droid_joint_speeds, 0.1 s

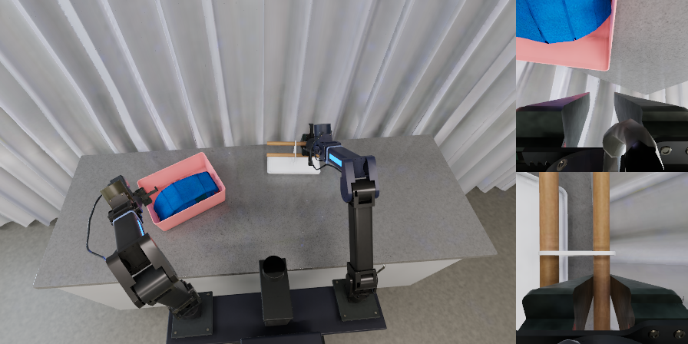R joints 2 135 96 -4 -13 96, 608 -192 162, 70 25 -66, 70 -8 71, 15. L joints 32 85 51 -14 9 -1, 349 443 244, 65 21 -73, -44 89 -13, 26. Camera -148 50 1085, 56 -4 -83, -9 -100 -2

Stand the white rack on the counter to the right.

[-0.11, -0.07, -0.07, -0.02, -0.01, -0.02, 1.00, 0.00, 0.00, 0.00, 0.00, 0.00, 0.00, 0.70]
